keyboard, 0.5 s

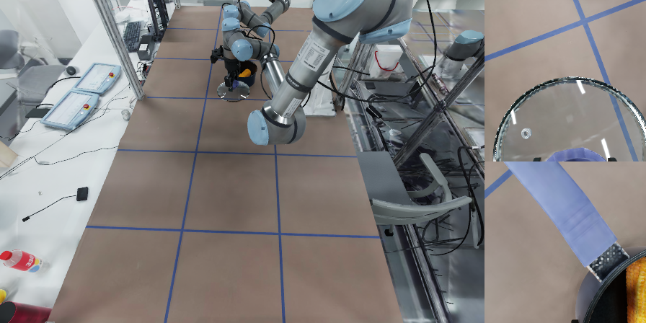R -60 901 1335, 0 100 0, 73 0 -68, 4. L -48 830 1057, 0 100 0, 38 0 93, 63. Camera 1000, 0 82 57, 100 0 0

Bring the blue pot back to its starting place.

R> f22 x4 L> x41
